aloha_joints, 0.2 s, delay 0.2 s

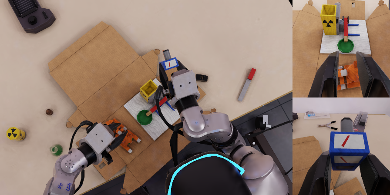R joints -36 -7 10 -46 58 71 -76, 326 -84 175, 97 -7 -22, -7 -100 1, 34. L joints -38 90 -45 -25 -63 5 -32, 238 87 106, 25 -82 -51, -95 -30 1, 24. Camera 123 67 918, 20 -9 -98, -41 -91 0
[-0.666, 1.569, -0.793, -0.428, -1.108, 0.082, -0.566, 0.29, -0.624, -0.119, 0.181, -0.811, 1.013, 1.241, -1.324, 0.41]

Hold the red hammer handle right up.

[-0.974, 1.295, -0.868, -0.493, -1.094, 0.622, -0.384, 0.29, -0.457, -0.142, 0.272, -0.965, 1.123, 1.307, -1.263, 0.00]
